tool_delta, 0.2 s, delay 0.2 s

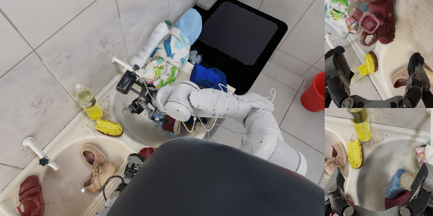R -115 693 357, -72 59 36, 44 -1 90, 120. L -98 827 133, 22 59 78, -16 81 -57, 98. Camera 892, 0 91 41, 100 0 0

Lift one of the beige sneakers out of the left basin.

L450528496496496491500
